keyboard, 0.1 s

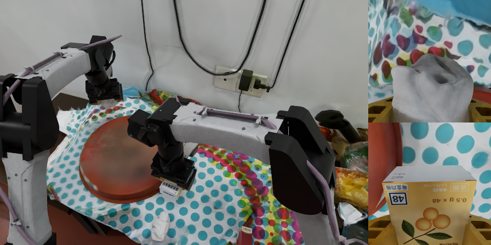R -25 581 305, 4 100 -2, 91 -4 -42, 45. L -261 564 606, -6 94 33, 98 0 19, 50. Camera 674, 0 75 66, 100 0 0

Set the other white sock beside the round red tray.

R> d4 f1 s8 q4 x3 L> a7 f6 w8 q1 x4
